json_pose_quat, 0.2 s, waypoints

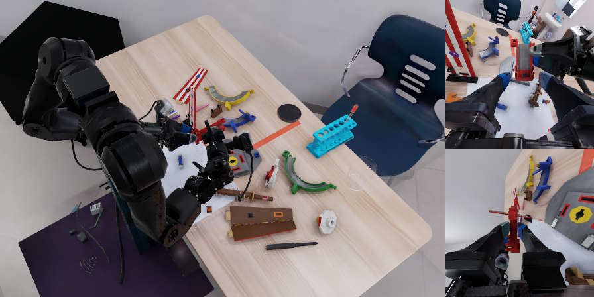R 296 31 146, 45 81 -38, 8 -46 -88, 14. L 238 62 143, 88 -36 -31, -21 -88 43, 53. Camera -98 -572 1094, 33 47 -82, 83 -56 1
{"right": {"position": [0.296, 0.031, 0.146], "rotation": [0.512, -0.826, 0.088, -0.220], "gripper": 0.014}, "left": {"position": [0.238, 0.062, 0.143], "rotation": [0.244, 0.809, 0.032, 0.533], "gripper": 0.053}}

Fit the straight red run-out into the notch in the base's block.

{"right": {"rotation": [0.511, -0.826, 0.088, -0.219], "gripper": 0.000}, "left": {"position": [0.245, 0.060, 0.141], "rotation": [0.244, 0.809, 0.033, 0.535], "gripper": 0.052}}
